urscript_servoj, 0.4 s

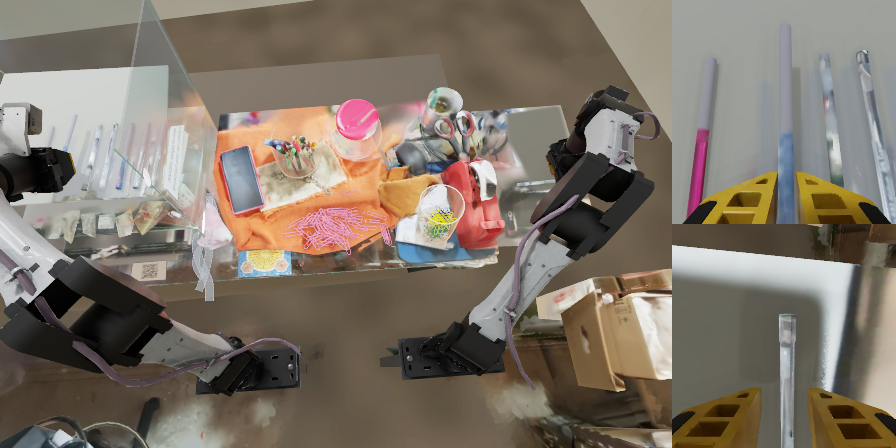R joints -37 139 120 -63 11 50, 385 -539 48, 1 -23 -97, -100 -5 1, 24. L joints 49 105 109 -64 32 42, 353 483 282, 68 -1 -73, -3 -100 -2, 8. Camera -9 23 798, 38 -2 -93, -7 -100 -1
servoj([-0.6523, 2.4239, 2.0961, -1.0977, 0.1953, 0.8644]) # right
rq_move(189) # right
servoj([0.8542, 1.8305, 1.9075, -1.1142, 0.5563, 0.7397]) # left
rq_move(233) # left

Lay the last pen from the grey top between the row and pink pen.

servoj([-0.6540, 2.4375, 2.0761, -1.0696, 0.1905, 0.8631]) # right
rq_move(192) # right
servoj([0.8500, 1.8206, 1.8371, -1.0848, 0.5352, 0.7237]) # left
rq_move(255) # left
